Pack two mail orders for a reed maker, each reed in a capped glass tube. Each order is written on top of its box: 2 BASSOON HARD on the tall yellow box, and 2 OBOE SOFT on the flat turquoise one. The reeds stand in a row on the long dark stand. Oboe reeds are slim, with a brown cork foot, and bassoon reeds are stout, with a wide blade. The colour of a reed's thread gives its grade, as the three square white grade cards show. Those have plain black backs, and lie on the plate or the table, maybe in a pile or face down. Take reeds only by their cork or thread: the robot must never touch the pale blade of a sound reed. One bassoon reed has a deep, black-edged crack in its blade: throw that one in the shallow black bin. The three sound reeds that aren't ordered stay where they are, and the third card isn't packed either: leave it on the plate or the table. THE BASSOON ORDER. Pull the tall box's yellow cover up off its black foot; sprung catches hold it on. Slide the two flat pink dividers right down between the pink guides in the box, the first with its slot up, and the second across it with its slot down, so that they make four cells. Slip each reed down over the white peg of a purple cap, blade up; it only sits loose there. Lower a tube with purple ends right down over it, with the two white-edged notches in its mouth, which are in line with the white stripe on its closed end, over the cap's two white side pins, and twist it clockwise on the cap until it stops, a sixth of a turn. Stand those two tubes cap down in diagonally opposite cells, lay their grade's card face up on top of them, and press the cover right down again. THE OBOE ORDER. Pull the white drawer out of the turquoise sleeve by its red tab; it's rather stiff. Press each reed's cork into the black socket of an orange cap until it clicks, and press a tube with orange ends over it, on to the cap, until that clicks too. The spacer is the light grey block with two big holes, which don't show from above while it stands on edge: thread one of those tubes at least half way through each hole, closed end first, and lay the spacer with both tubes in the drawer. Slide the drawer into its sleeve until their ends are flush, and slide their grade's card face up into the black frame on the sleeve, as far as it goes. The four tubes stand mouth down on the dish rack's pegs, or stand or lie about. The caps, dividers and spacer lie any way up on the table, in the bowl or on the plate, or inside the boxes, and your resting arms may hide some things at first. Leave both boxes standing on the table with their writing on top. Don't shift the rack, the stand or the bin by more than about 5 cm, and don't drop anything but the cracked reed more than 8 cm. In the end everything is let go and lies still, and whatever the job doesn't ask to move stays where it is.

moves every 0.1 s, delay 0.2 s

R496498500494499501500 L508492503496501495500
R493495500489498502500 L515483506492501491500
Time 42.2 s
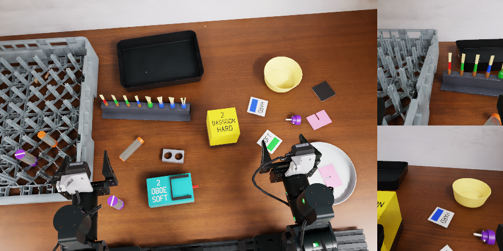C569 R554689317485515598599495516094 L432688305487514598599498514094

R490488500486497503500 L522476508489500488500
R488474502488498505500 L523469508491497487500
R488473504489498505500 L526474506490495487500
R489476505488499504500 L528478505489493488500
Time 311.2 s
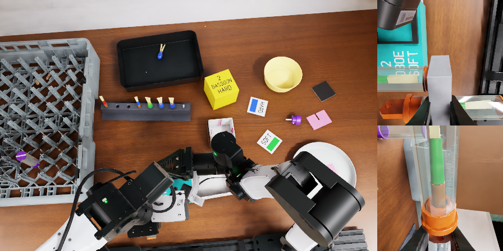C569 R475698301402517498483402500019 L475695272518598506514503401015

L501503499
L501503499
L501503499
L501502499
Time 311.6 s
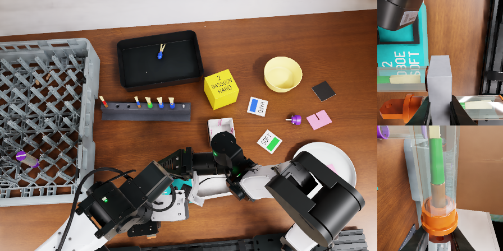C569 R475698301402517498483402500019 L475695272518598506514503401015

hold
hold
hold
hold
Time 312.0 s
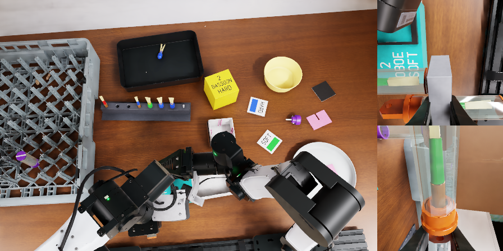C569 R475698300402518498482402501019 L475695272518598504513502401015

L500500501
L500499502
L500499503
L500499504
L499499504
L499499504
L500499504
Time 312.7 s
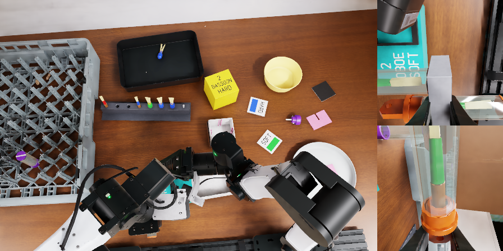C569 R475698300402518498482402501019 L475695272517598504513502401015

L500499504
L500499503
L499499502
hold
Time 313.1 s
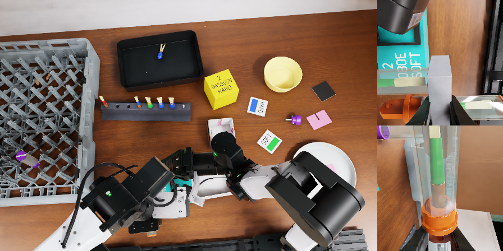C569 R475698300402518498482402501019 L475695273517598504513502401015

hold
hold
L500499504
L499499506
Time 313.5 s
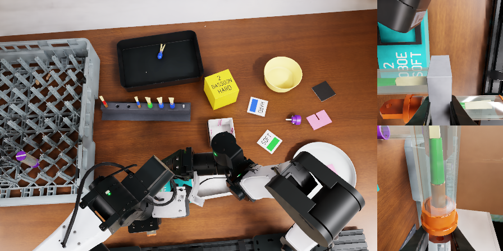C569 R475698300402518498482402501019 L475695273517598504513502401015

L499500507
L499501507
L500501507
L500500507
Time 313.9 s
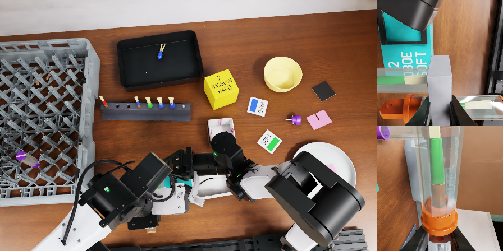C569 R475698300402518498482402501019 L474695275518598504514502401015

L499500507
L499500508
L499501506
L500501507
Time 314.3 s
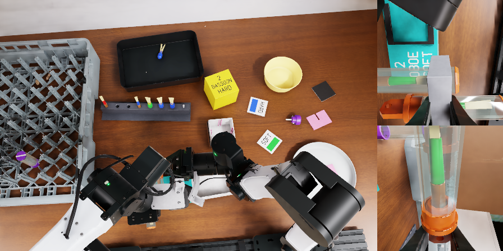C569 R475698300402518498482402501019 L474695278518598504514502401015

L499500507
L499500507
L500500507
L500500508
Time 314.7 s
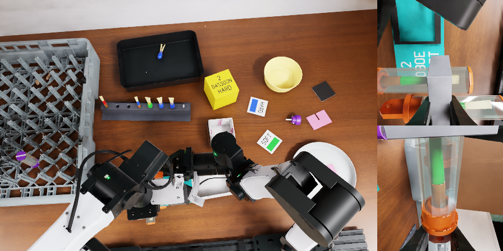C569 R475698300402518498482402501019 L474695280518598504514502401015

L500500507
L499500507
L499500508
L500500508
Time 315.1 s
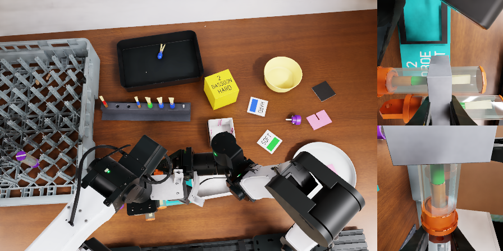C569 R475698300402518498482402501019 L473695283518598504514501401015

L500500508
L500500508
L500499507
L500499508
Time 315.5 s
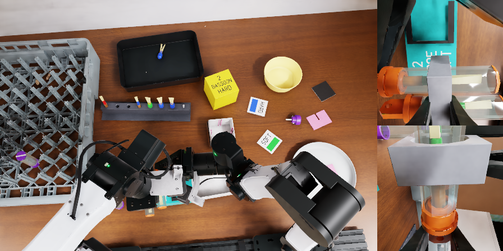C569 R475698300402518498482402501019 L473695285518598504514501401015

L500499509
L500499508
L500499505
L501499503
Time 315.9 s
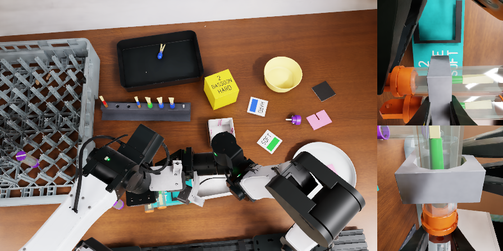C569 R475698300402517498483402500019 L473695287517598504514501401015

L501499502
L501499502
hold
hold
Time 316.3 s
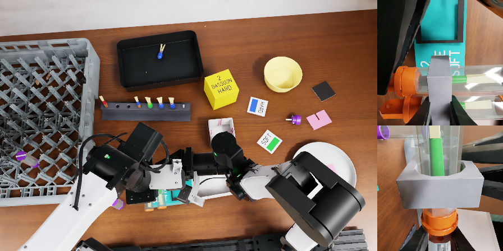C569 R475698300402517498483402500019 L473695288518598503513501401015

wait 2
R500500500500500500514
R500500500500500500510
R500500500
L499502497
L499502497
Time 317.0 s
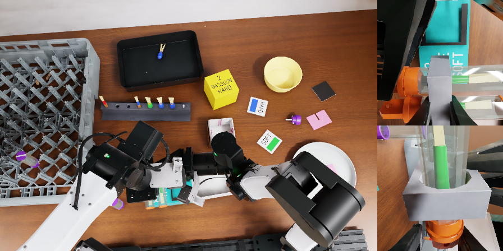C569 R475698300402517498483402500030 L473694289518598505513502401015

L499502497
R510503499500500499500 L499502497
R520505498499501498500 L499502497
R524503498 L499502498
R522500497 L498502498
R522499497 L502503501498492502490
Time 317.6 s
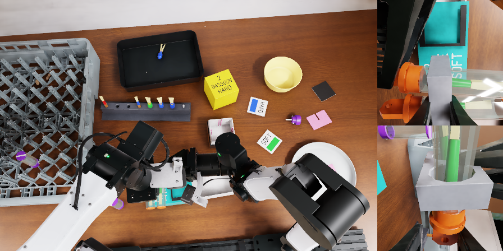C569 R479699300402519500481402501030 L474694289519598504513502401015

R523496498 L507503503497485502490
R524492504502501502500 L512503506497478502490
R524491510502503503500 L516500509498475501490
R526491519502507503500 L518497512499473500490
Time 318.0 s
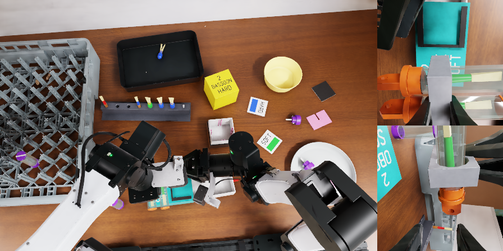C569 R487698301402520501481402503030 L475696288517598502522498403015

R527492525501510502500 L518497512499472500490
R519494518501508501500 L513497510500478500490
R519495520501509501500 L513497510501478500490
R523496525500511500500 L516497510501476500490
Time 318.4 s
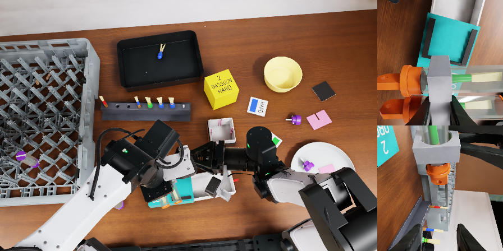C569 R495696308402517512483401503030 L480696290516599503544496410015

R519497521500510500500 L514497509501481500490
R521495522501511500500 L514498509500479499490
R526496526501513500500 L516497510501477499490
R522497521500511500500 L514497509501481499490
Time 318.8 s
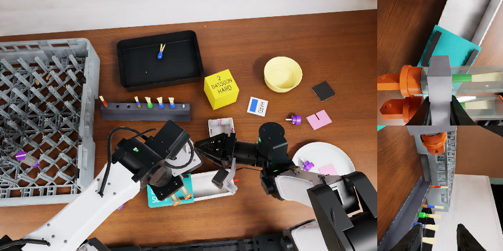C569 R501695315404517522484401504030 L484696292516599505560495420015

R523498521499512500500 L515497508501480499490
R528498524499514500500 L517497509501477498490
R523499520499512500500 L515497508502482499490
R526500520499513500500 L515498508501480499490
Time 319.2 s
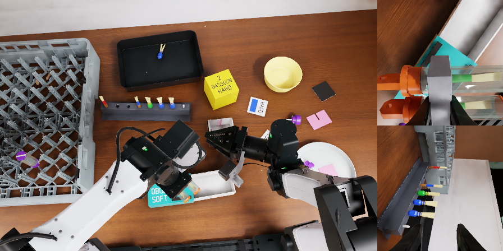C569 R510694322407516534484401505030 L489696293516598507573493432015

R530499522498515500500 L518498508501477498490
R525499518498512500500 L515498508502481499490
R527498518498513500500 L515498507501479498490
R533498520499515500500 L518498508501477498490
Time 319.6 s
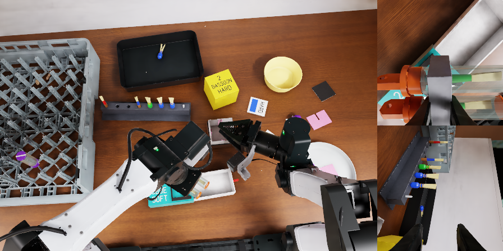C569 R518694328412517545485401507030 L493697293516598509584491447015

R527497517499513501500 L515498507502482498490
R529498516499513501500 L517498506502480498490
R534498517498515501500 L518499506501478498490
R528498514499512501500 L516499507502482498490
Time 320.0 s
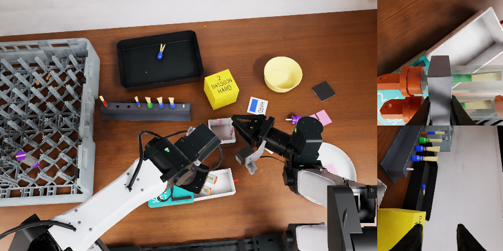C569 R526693332418517555485402509030 L497697294516598510592489462015

R530498512499513501500 L516500506501480498490
R536498512498515501500 L519500506501477497490
R530498510499513501500 L517499506502481497490
R526498508499511501500 L517501505502479497490
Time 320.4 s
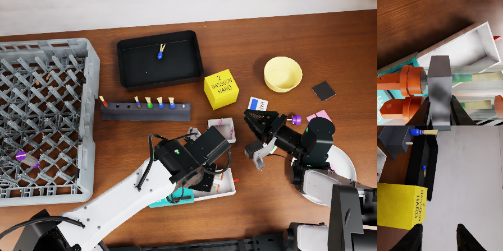C569 R537693336427517566487401511030 L503698294516598512597486479015

R525500507498510501500 L519502505501477497490
R520499506499509501500 L523507504501476497490
R511499504499506501500 L521509504501476497490
R506500503499504501500 L516508504501479498490
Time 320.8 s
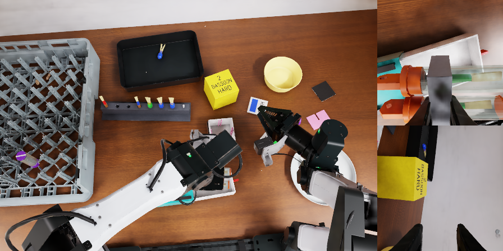C569 R544692338433517573488402512030 L509700294517598514599483498015

R505499503499503501500 L510507505502485498490
R505499502499503501500 L507507506502490499490
R505499502499503501500 L504508504502494500490
R504500502 L501512502502496502490
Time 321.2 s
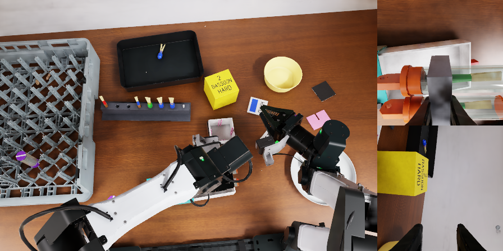C569 R544692338434517573488402513030 L513702294518597516597480513015

R503500501 L500513501502496502490
R502500501 L497516500501497504490
L495518499501497504490
L496515499501498504490
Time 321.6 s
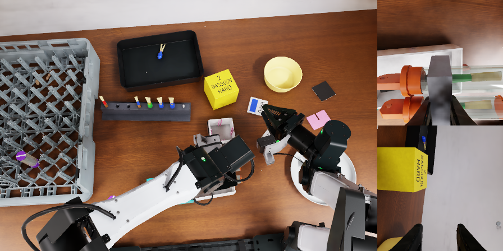C569 R546692339436517574489402513030 L514703295520597517596478516015

L495511499501498504490
L495509499501498504490
L495508499501499504490
L495508499501499504490
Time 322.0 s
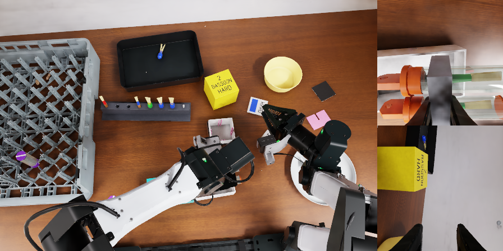C569 R546692339436518574489402514030 L514705295519597517596478517015

L496508499501499504490
L496508499501499503490
L497505500
L498502501
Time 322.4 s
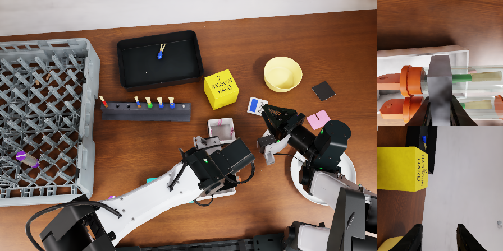C569 R546692339436518574489402514030 L514707295517597517597480517015

hold
hold
hold
hold
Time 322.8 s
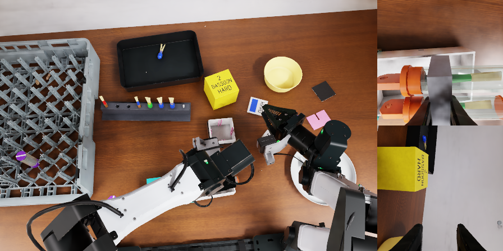C569 R546692339436518574489402514030 L513707295516597518597481517015

L500502499501500500490
L500504498502500500490
L500505498
L499504499
L499503501
L499504501
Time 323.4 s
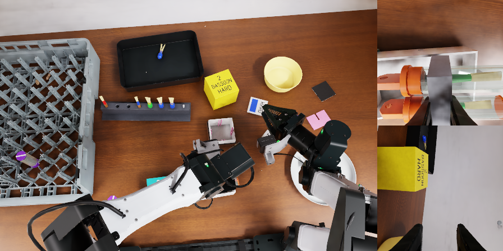C569 R546692339436518574489402514030 L513709294516597520597481517015

L499504500
L500504500
L500503500
L500502499
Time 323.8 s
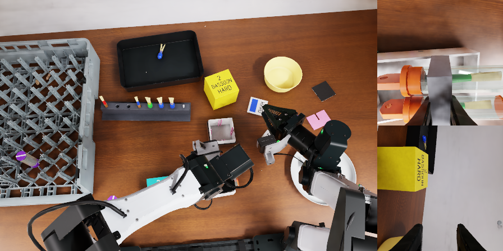C569 R546692339436518574489402514030 L513710294516597520597481517015

L500502497
L500501496
L501500496499500500490
L501499496
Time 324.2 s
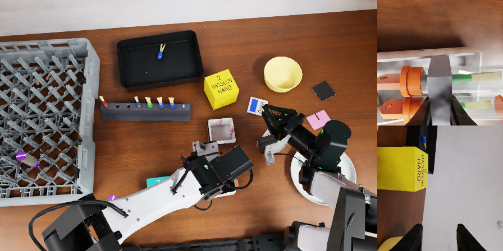C569 R546692339436518574489402514030 L513711294516597520597481517015

L500499498497501499490
L499499499495501499490
L499500499493502498490
L500500500492502498490
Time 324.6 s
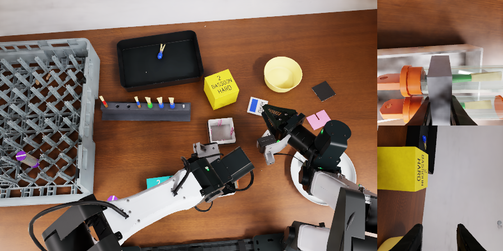C569 R546692339436518574489402514030 L513711293516597519597481517015

L502499501491503497490
L504498501491503497490
L506495502492504496490
L507495503493504495490
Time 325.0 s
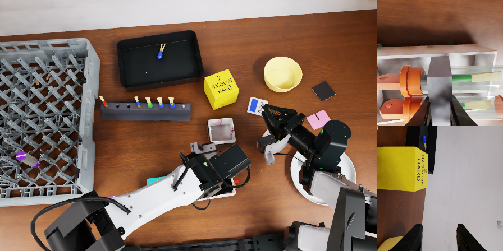C569 R546692339436518574489402514030 L512713293515598512597483518015

L507495503494504494490
L508495504494504493490
L507496503496503491490
L506498503498503489490
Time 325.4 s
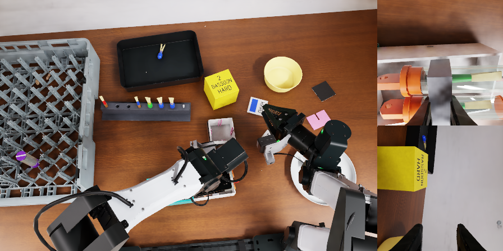C569 R546692339436518574489402514030 L511715293517598507597482518015

L504499501499503488490
L499499498499503489490
L501492499499502491490
L502487499499502493490
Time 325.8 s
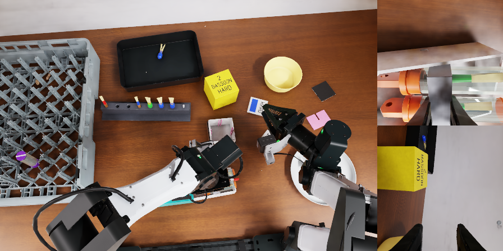C569 R546692339436518574489402514030 L512718294524597506595475518015

L503488500500502494490
L502488500500502495490
L502488500500502495490
L502488500500502495490
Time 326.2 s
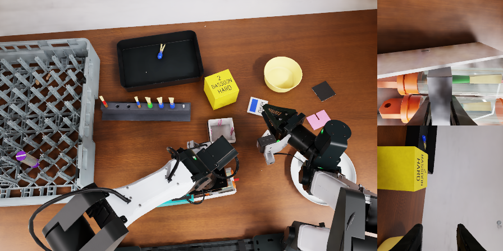C569 R546692339436518574489402514030 L512718294526596506595473518015

L502490500500502496490
L501494499
L500498499
hold
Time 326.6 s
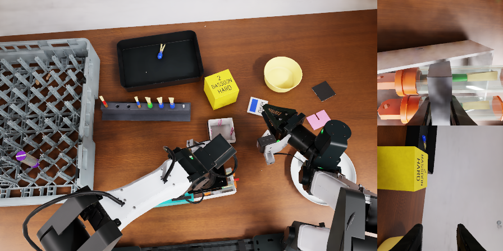C569 R546692339436518574489402514030 L513715294530595505594469516015

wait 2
L497500500
L494500499
L492500499
L492501499500499499490
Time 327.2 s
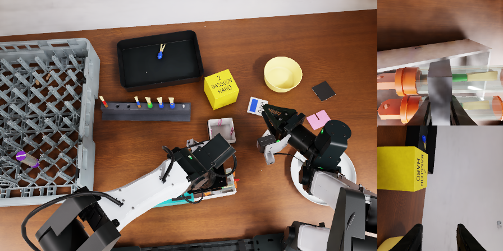C569 R546692339436518574489402514030 L512715294531595505594469516015

L495502499500499501490
L499504499500500503490
L502504500500500505490
L502505501500500507490
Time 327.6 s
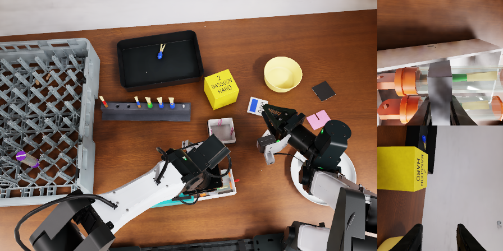C569 R546692339436518574489402514030 L510715293531595505594469517015

L504505504500500507490
L507506506501500508490
L507507506501499509490
L507507506501499509490
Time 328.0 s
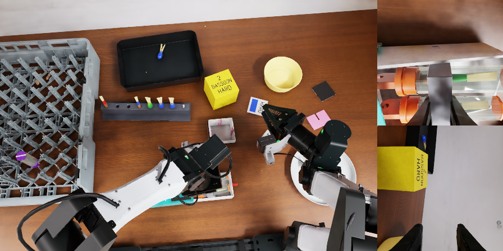C569 R546692339436518574489402514030 L509716292525597501595475517015

L507507507501499510490
L507507507501498510490
L508507507502498510490
L507508507502498510490
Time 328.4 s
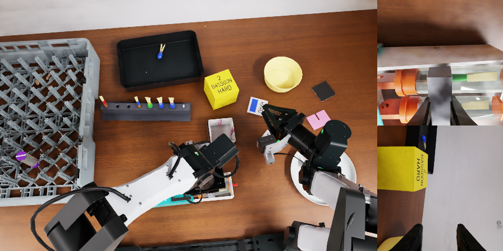C569 R546692339436518574489402514030 L509717292517599499597483516015

L506509507502498511490
L506510506501498511490
L506511506501498512490
L505512506501498512490
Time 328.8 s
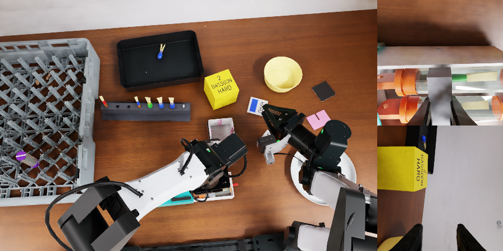C569 R546692339436518574489402514030 L510717292508600498598492516015

L505511506502498509490
L504510506503498506490
L503509505503498504490
L503508505503499504490
